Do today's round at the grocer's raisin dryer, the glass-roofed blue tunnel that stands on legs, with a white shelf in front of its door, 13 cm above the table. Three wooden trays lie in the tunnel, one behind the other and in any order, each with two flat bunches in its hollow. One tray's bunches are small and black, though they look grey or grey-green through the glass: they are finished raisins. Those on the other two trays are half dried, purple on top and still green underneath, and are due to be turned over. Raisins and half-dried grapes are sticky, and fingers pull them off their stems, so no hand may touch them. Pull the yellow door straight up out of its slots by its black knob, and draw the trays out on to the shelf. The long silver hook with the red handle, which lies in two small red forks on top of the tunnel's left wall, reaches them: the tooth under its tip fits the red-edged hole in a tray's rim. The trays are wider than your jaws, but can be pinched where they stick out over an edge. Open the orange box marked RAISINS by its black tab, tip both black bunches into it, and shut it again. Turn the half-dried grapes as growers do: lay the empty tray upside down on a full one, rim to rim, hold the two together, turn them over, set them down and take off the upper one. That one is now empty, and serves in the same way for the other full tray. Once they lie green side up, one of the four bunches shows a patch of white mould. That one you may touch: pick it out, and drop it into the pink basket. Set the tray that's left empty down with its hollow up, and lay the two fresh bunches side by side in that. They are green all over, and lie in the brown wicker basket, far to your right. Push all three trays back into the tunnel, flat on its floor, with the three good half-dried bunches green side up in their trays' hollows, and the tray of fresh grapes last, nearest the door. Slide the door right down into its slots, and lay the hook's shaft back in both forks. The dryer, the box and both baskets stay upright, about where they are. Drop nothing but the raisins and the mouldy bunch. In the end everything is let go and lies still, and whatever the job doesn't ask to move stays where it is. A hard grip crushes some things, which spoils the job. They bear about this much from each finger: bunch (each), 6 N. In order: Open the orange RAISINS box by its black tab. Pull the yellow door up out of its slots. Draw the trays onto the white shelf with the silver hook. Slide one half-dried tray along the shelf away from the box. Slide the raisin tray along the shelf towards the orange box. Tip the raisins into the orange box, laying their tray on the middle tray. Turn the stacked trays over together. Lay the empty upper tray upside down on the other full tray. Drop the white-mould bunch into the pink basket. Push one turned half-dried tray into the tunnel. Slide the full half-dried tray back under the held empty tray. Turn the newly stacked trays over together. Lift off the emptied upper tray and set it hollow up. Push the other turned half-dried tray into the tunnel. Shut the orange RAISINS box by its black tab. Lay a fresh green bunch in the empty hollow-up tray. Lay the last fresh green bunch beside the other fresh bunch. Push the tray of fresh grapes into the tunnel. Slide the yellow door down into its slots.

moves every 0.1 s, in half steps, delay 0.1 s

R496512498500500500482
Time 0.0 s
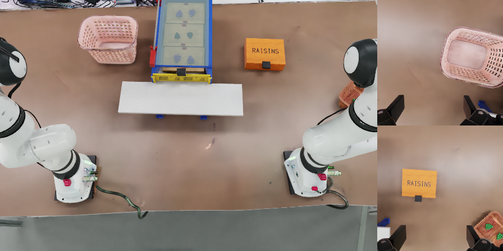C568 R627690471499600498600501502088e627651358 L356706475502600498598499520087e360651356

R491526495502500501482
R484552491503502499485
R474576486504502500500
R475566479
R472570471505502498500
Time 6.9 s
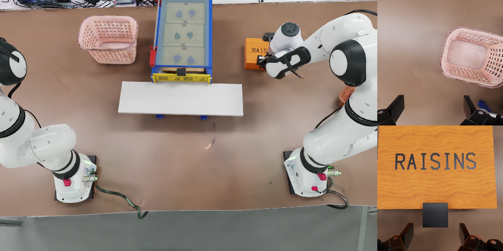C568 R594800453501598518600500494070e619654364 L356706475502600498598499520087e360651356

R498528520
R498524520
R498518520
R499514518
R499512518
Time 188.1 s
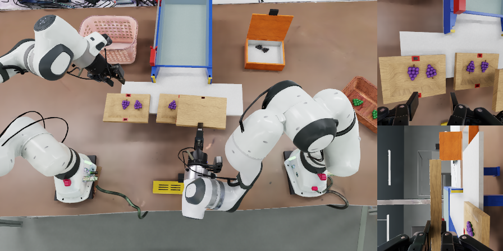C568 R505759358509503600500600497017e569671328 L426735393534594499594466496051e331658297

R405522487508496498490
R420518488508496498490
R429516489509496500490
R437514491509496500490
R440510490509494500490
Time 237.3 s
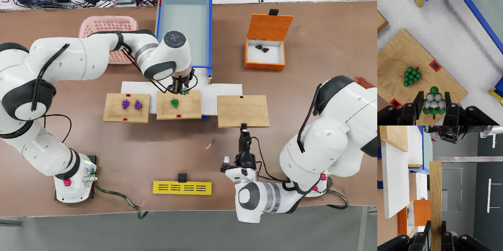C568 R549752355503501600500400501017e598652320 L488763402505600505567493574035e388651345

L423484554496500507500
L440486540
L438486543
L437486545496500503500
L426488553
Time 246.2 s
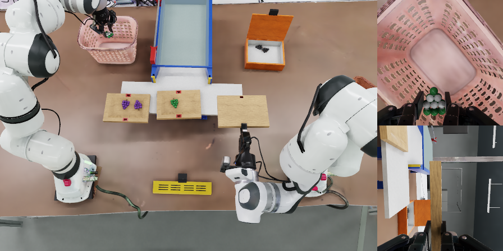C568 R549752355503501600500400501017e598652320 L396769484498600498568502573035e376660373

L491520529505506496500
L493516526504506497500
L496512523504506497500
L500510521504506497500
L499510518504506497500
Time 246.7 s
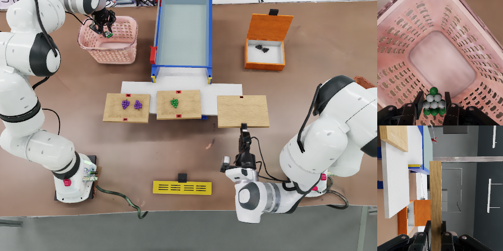C568 R549752355503501600500400501017e598652320 L395770485499600499568502573035e375661374

L499510518504506497500
L499510515
L500508512
L502504505
L504500502
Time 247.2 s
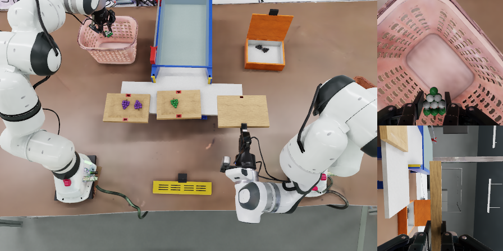C568 R549752355503501600500400501017e598652320 L395772487499600500570500571035e375662375

L504498500
L504498497
hold
hold
hold
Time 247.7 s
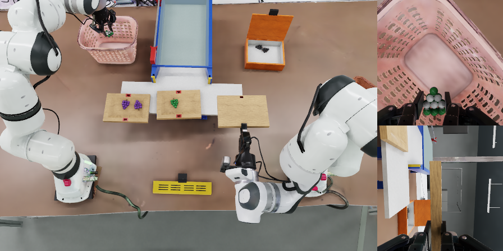C568 R549752355503501600500400501017e598652320 L395772488500600500571500571035e375662376

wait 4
L499500497500498500531
L499500497500498500531
L499500497500498500528
L499500497500498500519
L499500497500498500511
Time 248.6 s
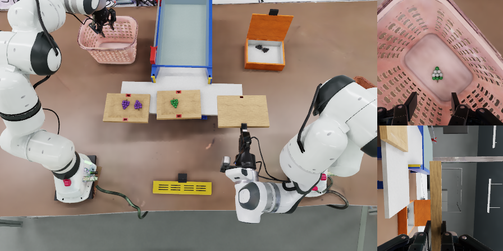C568 R549752355503501600500400501017e598652320 L395772488500600500571500571059e375662376

hold
hold
hold
hold
hold
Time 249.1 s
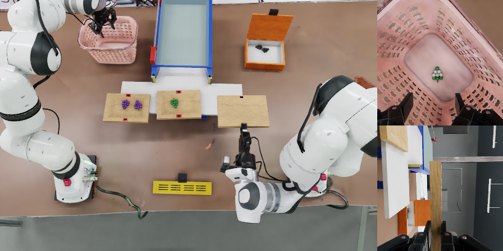C568 R549752355503501600500400501017e598652320 L395772487500600500570500571065e375662375

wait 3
L506490494
L511482488
L524466477
L535452465
L543430455
L545412447
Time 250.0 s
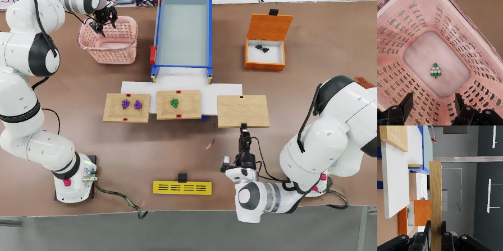C568 R549752355503501600500400501017e598652320 L398768486501600502570498572065e375660373

L531394451
L520384459
L505390471495502504500
L495398484495502504500
L492422493497500505500
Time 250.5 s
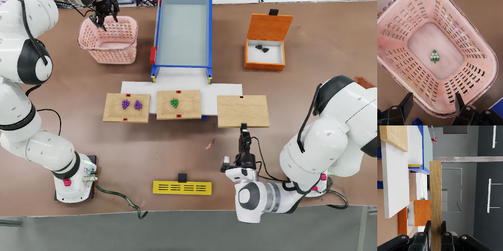C568 R549752355503501600500400501017e598652320 L405749479502600502570497572065e374655364

L494442499496500507500
L493468501496500507500
L493484501496502507500
L493494501496502507500
L493496501496502507500
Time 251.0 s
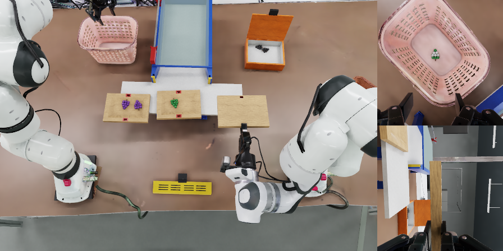C568 R549752355503501600500400501017e598652320 L405741479503600502570497572065e373653362

L493496501496502507500
L493496501496502507500
L495496504497502505500
L499498506
L501502507
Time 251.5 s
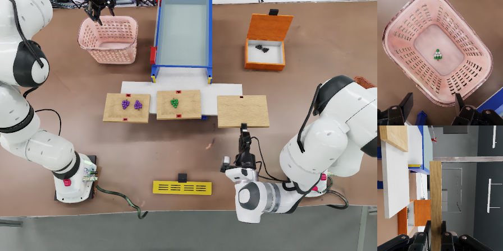C568 R549752355503501600500400501017e598652320 L404740478501600501570499571065e374653362

L499504506
L499506506
L498502504
hold
hold
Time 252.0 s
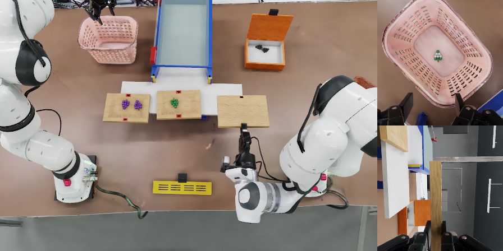C568 R549752355503501600500400501017e598652320 L404740479500600500570500571065e374654363

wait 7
L520504488500502500500e503498495
L571514461500512500500e513494484
L647532418500524500500e526490469
L722550361498538499500e538484448
L681542380501532498500e527484451
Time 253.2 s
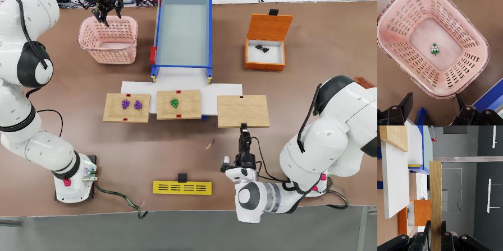C568 R549752355503501600500400501017e598652320 L416742474499600499575501566065e377654361

L705552336504540497500e525478434
L713562286505550496500e517474418
L652548326506538497500e506476430
L665558269505546496500e501474419
L653562228505554496500e491474413
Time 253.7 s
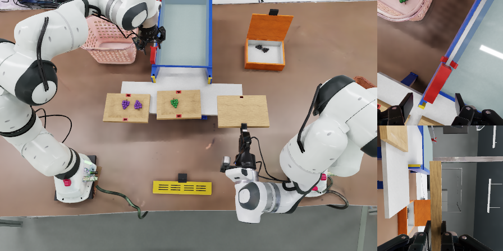C568 R549752355503501600500400501017e598652320 L457753440498600497590503543065e385652352

L604548288506542494500e484478430
L594554253506546494500e477478426
L564554248506548494500e469478428
L545556238506550494500e462480432
L526548261506544494500e460482440
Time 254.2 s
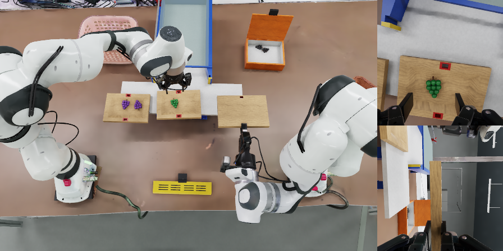C568 R549752355503501600500400501017e598652320 L481764393498600497599503513065e386649340

L503532331506532494500e460486456
L490514417506518494500e466488475
L486502479506508494500
L489496508505502491500
L494496511504500493500
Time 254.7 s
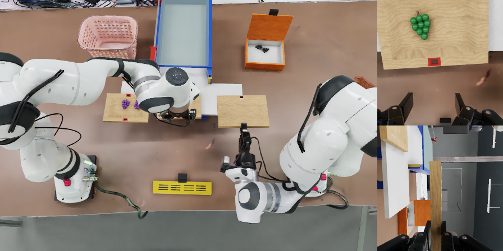C568 R549752355503501600500400501017e598652320 L483769365497600498600503496065e383648334

L495496509504500493500
L496496507504502493500
L497498505503502495500
L496498503
hold
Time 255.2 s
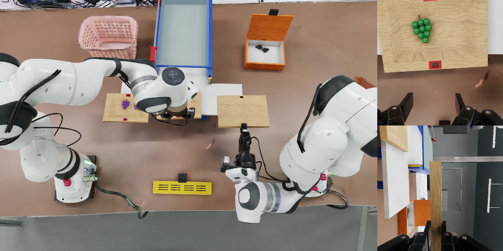C568 R549752355503501600500400501017e598652320 L483769367499600500600501496065e382647333

hold
hold
hold
hold
hold
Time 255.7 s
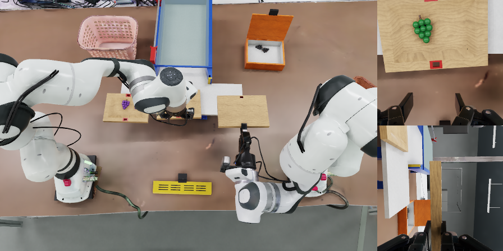C568 R549752355503501600500400501017e598652320 L483769367500600500600500496065e381647333

hold
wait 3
L503512499
L504522502
L504544502
L504566502
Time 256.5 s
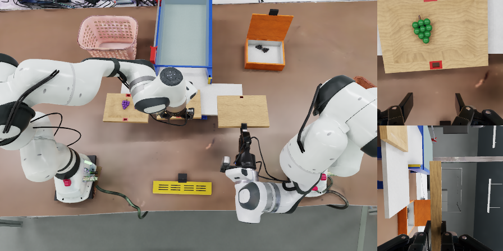C568 R549752355503501600500400501017e598652320 L483770367500600500600500495065e382647333

L504576502
L504578502
L504564502
L504550502
L504530502
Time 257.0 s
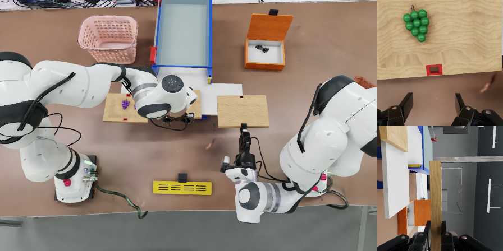C568 R549752355503501600500400501017e598652320 L483781367500600500600500495065e387649335

L503516504
L503508504
L501504503
L501504503
L501504503
L501504510
L501506519
L503506529
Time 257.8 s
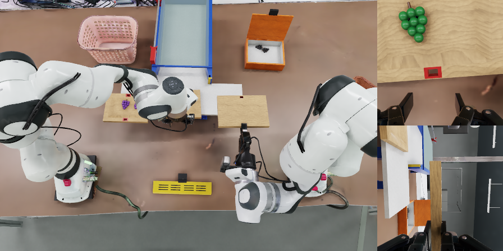C568 R549752355503501600500400501017e598652320 L483783367500600500600500495065e389650336

L504504539
L507504545
L508502548
L511502554
L513502560
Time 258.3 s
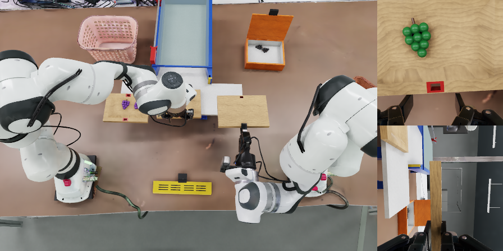C568 R549752355503501600500400501017e598652320 L482784373500600500600500495065e390650338

L513502568
L512504575
L512504577
L511504579
L512502577
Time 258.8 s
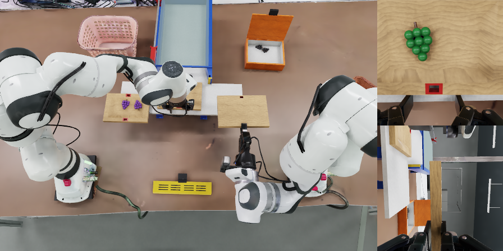C568 R549752355503501600500400501017e598652320 L483784386501600501600499495065e393652341

L511502576
L510502574
L509500571495498504500
L509500571495498504500
L512500570494498503500
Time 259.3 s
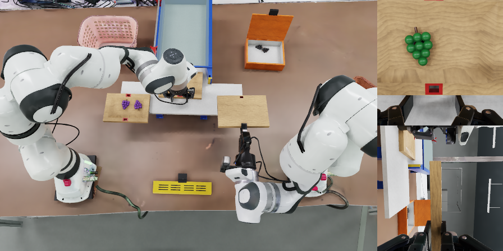C568 R549752355503501600500400501017e598652320 L484784400502600503600499495065e396654346

L512502570494498503500
L511502572494498503500
L511502568494498503500
L511500563494500503500
L512500550494500503500
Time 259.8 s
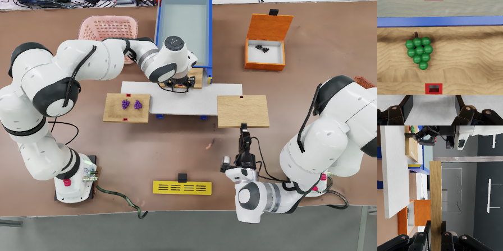C568 R549752355503501600500400501017e598652320 L485784414501600503600499495065e400657350

L511500538494500503500
L509500521494498503500
L507500508492498502500
L506500501492498502500
L504500497492498502500
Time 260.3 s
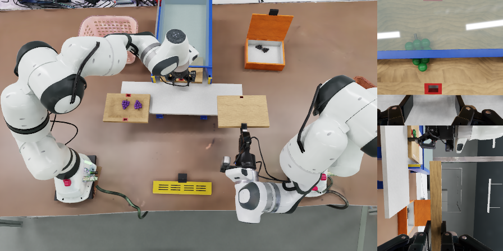C568 R549752355503501600500400501017e598652320 L486784420501600503600499495065e402659353

L504492493495498502500
L502486488495498502500
L503470481
L502456476
L501432473
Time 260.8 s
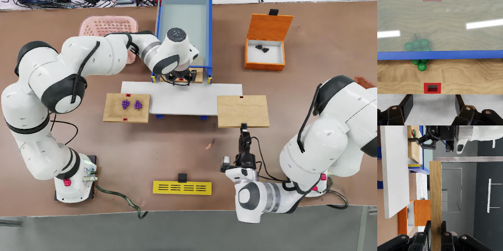C568 R549752355503501600500400501017e598652320 L486783420501600502600499495065e402659353

L497412471
L495400472
L492398473
L490414476
L491432479
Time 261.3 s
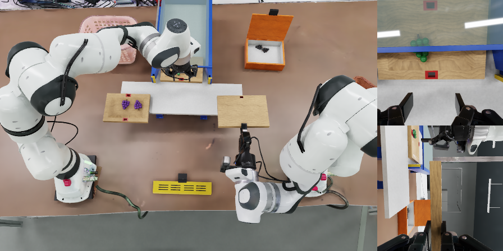C568 R549752355503501600500400501017e598652320 L487769418501600502600499494065e398656350

L492460482
L493478483
L493490483
L492492485
L494492485
